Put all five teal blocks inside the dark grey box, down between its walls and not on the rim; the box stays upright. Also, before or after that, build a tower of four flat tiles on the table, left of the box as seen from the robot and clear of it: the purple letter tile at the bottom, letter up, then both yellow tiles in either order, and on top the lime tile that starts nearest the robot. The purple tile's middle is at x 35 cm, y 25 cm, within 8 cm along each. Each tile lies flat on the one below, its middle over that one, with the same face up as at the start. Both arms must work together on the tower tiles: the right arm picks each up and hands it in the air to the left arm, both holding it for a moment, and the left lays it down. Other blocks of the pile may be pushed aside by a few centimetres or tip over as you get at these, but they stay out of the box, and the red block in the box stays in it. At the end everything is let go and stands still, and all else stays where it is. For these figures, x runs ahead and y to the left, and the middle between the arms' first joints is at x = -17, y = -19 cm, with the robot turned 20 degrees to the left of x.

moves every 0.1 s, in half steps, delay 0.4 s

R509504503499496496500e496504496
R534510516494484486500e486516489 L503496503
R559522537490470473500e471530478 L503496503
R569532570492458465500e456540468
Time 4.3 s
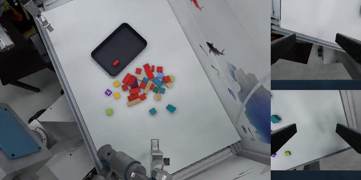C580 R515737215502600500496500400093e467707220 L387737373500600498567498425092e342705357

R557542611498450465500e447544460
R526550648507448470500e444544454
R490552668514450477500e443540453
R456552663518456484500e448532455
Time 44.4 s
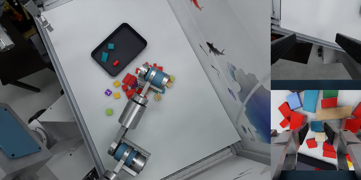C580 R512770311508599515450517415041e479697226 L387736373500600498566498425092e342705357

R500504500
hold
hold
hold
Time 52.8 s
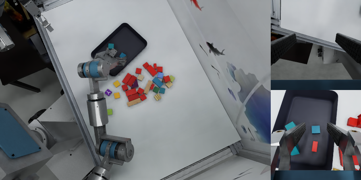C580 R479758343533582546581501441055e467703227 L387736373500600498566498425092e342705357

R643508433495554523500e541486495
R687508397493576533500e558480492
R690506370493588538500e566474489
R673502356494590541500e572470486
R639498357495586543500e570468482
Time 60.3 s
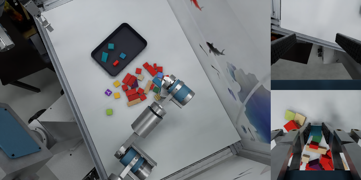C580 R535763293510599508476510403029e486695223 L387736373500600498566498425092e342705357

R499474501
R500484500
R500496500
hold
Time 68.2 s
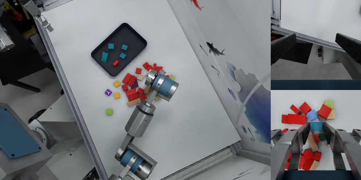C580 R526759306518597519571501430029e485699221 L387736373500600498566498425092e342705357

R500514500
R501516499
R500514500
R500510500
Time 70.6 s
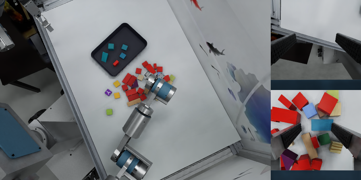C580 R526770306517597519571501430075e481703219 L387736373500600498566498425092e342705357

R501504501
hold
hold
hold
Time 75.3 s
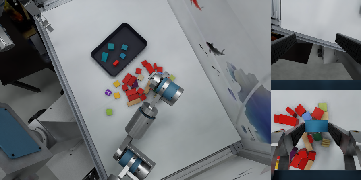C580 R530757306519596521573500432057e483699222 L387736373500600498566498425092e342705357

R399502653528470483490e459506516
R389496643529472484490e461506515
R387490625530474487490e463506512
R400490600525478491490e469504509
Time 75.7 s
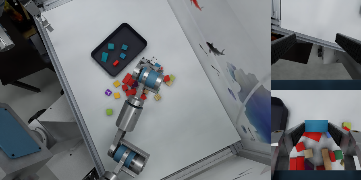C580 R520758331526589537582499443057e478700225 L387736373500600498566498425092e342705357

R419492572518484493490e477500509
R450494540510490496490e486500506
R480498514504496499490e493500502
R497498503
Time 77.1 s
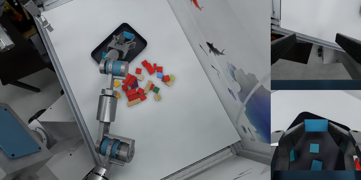C580 R488758367524571567594500466057e466701229 L387736373500600498566498425092e342705357

R500522500
R499522501
R499522501
R499514499
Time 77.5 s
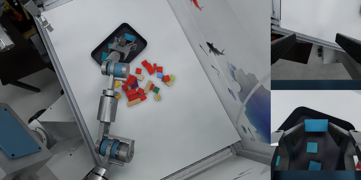C580 R489764367524571567594500466057e466702229 L387736373500600498566498425092e342705357

R499510499
R500512500
R500506500500500500518
R500502500500500500518
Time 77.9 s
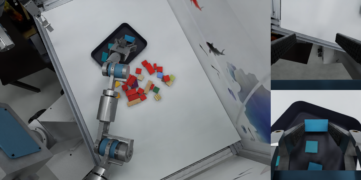C580 R489768367524571566594500466057e465702229 L387736373500600498566498425092e342705357

R500502500500500500516
R500500500500500500505
hold
hold
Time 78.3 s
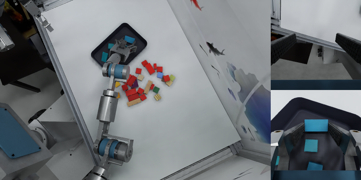C580 R489769367524571566594500465069e465702228 L387736373500600498566498425092e342705357

hold
R500492500
R500482500
R500478500
R500478500
R500478500
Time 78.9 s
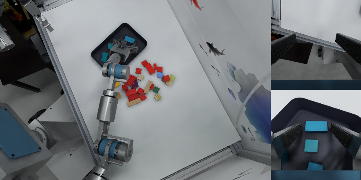C580 R489769367524571566594500466073e465702228 L387736373500600498566498425092e342705357

R501478499
R501478499500500500484
R501478501500500500484
R501488501500500500489
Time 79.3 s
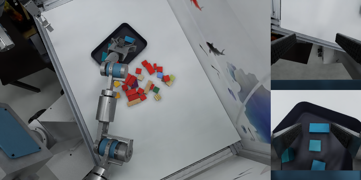C580 R487765367523571567594500467073e465702229 L387736373500600498566498425092e342705357

hold
hold
hold
R499500496497498500500e501500501
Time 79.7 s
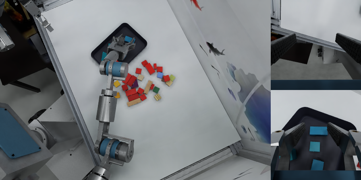C580 R487761367524571567594500467056e466701229 L387736373500600498566498425092e342705357

R493502487491494497500e503498500
R487502476486488495500e503498500
R480502464480482492500e504500499
R471504450476476490500e507500498
R467502437472470489500e507500498
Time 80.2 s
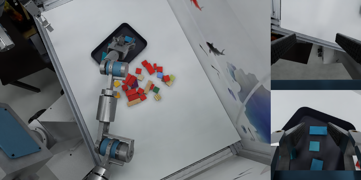C580 R487761366523572565595499468056e466701229 L387736373500600498566498425092e342705357

R462500424467466491500e508498500
R456496413465460491500e508496500
R453490402465456491500e508496500
R453484396465452493500e508496500
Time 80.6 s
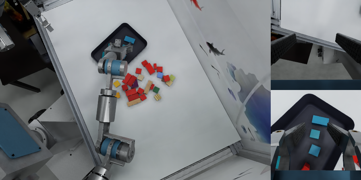C580 R481762355518582555598487488056e467700229 L387736373500600498566498425092e342705357

R455480389465450493500e509494503
R457474386466450495500e508494500
R462472387467448496500e507494501
R467470390470452499500e508496500
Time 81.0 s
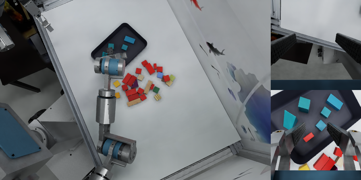C580 R471760335509593535595481526056e469700229 L387736373500600498566498425092e342705357

R473468399475456500500e508496500
R479470410477460500500e506498500
R486474425483468500500e504498501
R491480446487478502500e504498499
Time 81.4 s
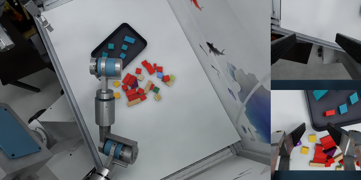C580 R463754310502599514577490563056e471699229 L387736373500600498566498425092e342705357

R495490468492486500500e503498500
R497496489497494500500e500500500
hold
hold
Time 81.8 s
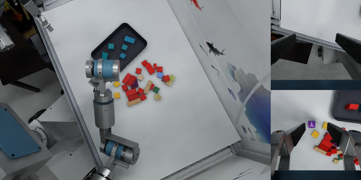C580 R460749296500600502560498580056e472698229 L387736373500600498566498425092e342705357

hold
hold
R501510499
R501520499500502500500
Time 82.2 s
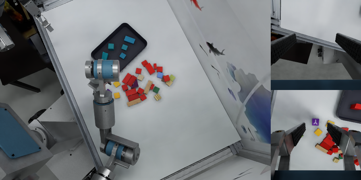C580 R460748293499600500557500582056e472698229 L387736373500600498566498425092e342705357

R501524499
R500524497
R500524497500502500500
R501524499
R501524499500502500500
R500524500
R501524499500502500500
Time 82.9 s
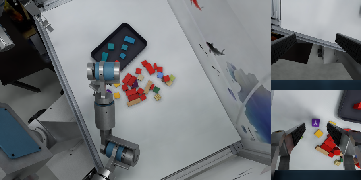C580 R459753293499600500557501582056e471701227 L387736373500600498566498425092e342705357

R500524497
R500524497500504500496
R501524499
R501524499
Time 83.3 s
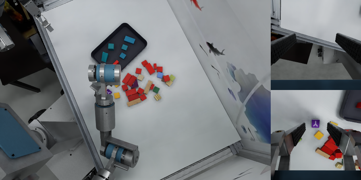C580 R460758293499600500558500581056e471703225 L387736373500600498566498425092e342705357

R501524499
R501524499
R500524497500502500500
R500522497
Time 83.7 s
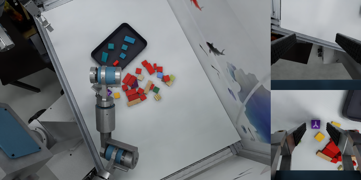C580 R460762293499600501560500580053e470705224 L387736373500600498566498425092e342705357

R500522500
R500514500
R500510500
R500512500
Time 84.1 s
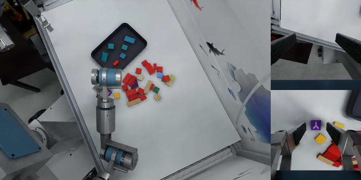C580 R460767292499600501560500580053e470707222 L387736373500600498566498425092e342705357

R500508500500502500460
R500502500500502500460
R501500499500500500461
R500500500500500500473
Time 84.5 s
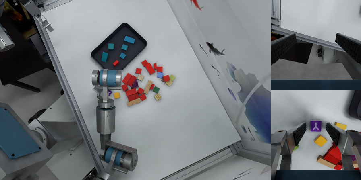C580 R460770292499600501561500579053e470708221 L387736373500600498566498425092e342705357

R500500500500500500473
R500500500500500500473
R500490500
R500480500
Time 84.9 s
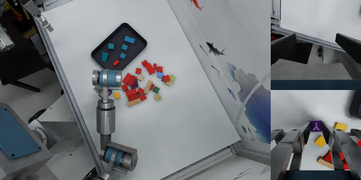C580 R460770292499600501561500579028e470708221 L387736373500600498566498425092e342705357

R499476499
R500474500e513486510
R501474501e513486510
R501474501
R500486500
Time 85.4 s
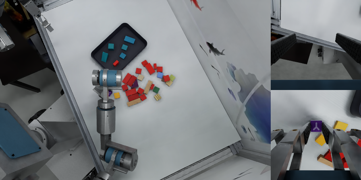C580 R461768291500600500561501579028e470707221 L387736373500600498566498425092e342705357

hold
hold
hold
R501498501500502500490e500498503
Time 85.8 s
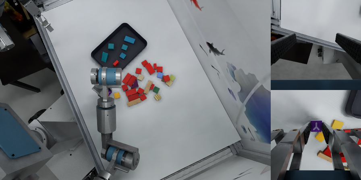C580 R461764292500600500561500579028e472706223 L387736373500600498566498425092e342705357

R507496501500510500490e501496501
R514494500500522500490e504496501
R521490501500532500490e506496503
R527488501500540500490e506494503
R534486500500548500490e509494503
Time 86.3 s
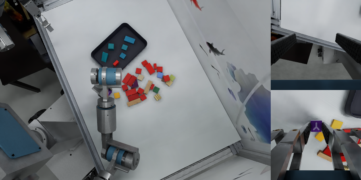C580 R461763292499600500563500577028e472705223 L387736373500600498566498425092e342705357

R537484499500554500490e511492503
R538482498499558499490e511492503
R541482498499560499490e511492503
R542482497501560499490e511494500
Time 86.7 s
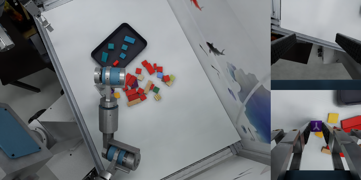C580 R465761292499600500583501555028e473704223 L387736373500600498566498425092e342705357

R541480495501562499490e513494498
R538482495500562500490e513492501
R538482495501558501490e513492501
R534484494501554501490e511494500
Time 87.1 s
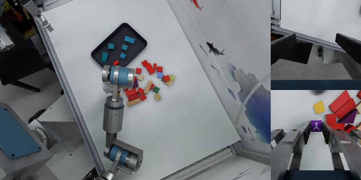C580 R473758292500600500598500518028e475703224 L387736373500600498566498425092e342705357

R531486494500550500490e510492501
R527486495500542500490e509492503
R521488495499534501490e506494503
R515492496499526501490e504496501
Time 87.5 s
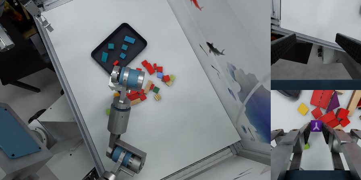C580 R481754291499600500595501468028e478701224 L387736373500600498566498425092e342705357

R510496498500514500490e503498500
R504498499e501500499
hold
hold
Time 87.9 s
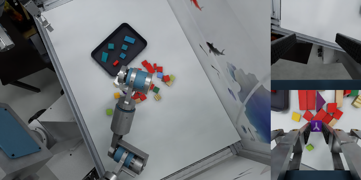C580 R486751290499600500583501444028e479700224 L387736373500600498566498425092e342705357

hold
hold
L506504497499502499500e500502497
L520512488497510494500e501506493
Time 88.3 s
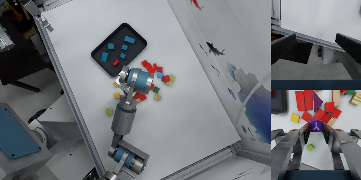C580 R487751289499600500582501443028e479700224 L387736373500600498566498425092e342705357

L541522475494520492500e503512486
L562532462491528486500e505516480
L578540448490534482500e507522473
L591544435488540478500e507526467
L604546422487544473500e508528460
L612544411488546469500e508532455
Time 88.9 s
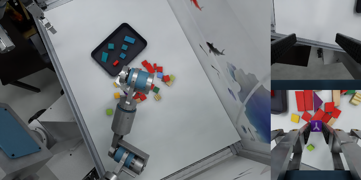C580 R487751289499600500582501443028e479700224 L395740369507600494556491418092e342707354

L616540401488548463500e506532450
L617534394488546461500e503532448
L617526388491544458500e505530446
L616518387492542456500e505530443
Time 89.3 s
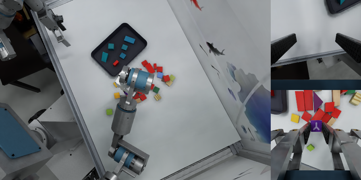C580 R487751289499600500582501443028e479700224 L417750354522596481522476406092e344713347

L609510388494536455500e503528442
L603500394497532455500e501526442
L595494402498528456500e502522443
L588488412499522458500e502518446
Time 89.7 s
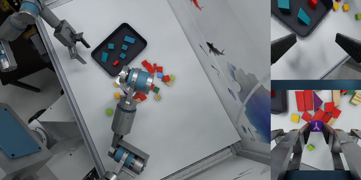C580 R487751289499600500582501443028e479700224 L439755334539586466485470406092e344719337

L577486421502516460500e498516451
L565484433504512465500e498514456
L554484447502510469500e501510462
L543486461501506476500e502506469
